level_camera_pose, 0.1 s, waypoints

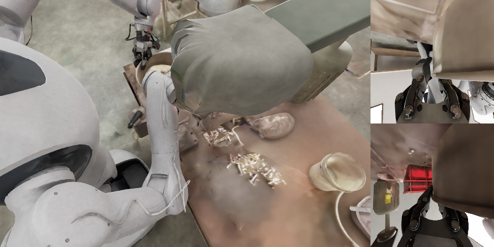R 6 658 493, 33 74 59, -83 -7 55, 7. L -198 670 601, -18 79 -58, 90 -11 -42, 6. Camera 771, 0 90 43, 100 0 0
R501665373533574559417493555007 L451668400482579442590489458006

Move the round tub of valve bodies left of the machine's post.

R502667375532572561416492553000 L452672399484579441591489460000
